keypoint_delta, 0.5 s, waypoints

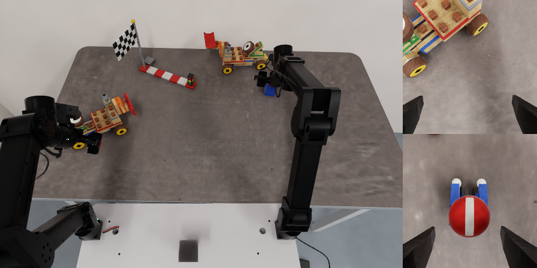R 302 757 693, 11 87 48, 98 -1 -20, 64. L -355 663 373, 9 90 42, 98 0 -20, 88. Camera 836, 1 86 52, 100 -1 0

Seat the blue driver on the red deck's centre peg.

R505528515502500500494500504 L500501499503500500494499501
